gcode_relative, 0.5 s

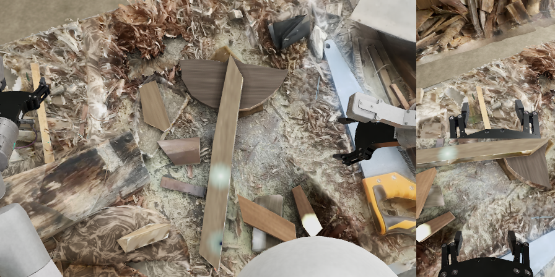R 311 -258 159, 27 55 -79, 89 -45 0, 70. L 570 334 224, 80 -19 -57, -26 -97 -4, 71. Camera 127 79 1162, 25 -7 -97, -27 -96 0

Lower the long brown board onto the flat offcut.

T1 G91 G1 X4.0 Y-7.1 Z2.3 A0.0 B0.1 C0.4 S70.6
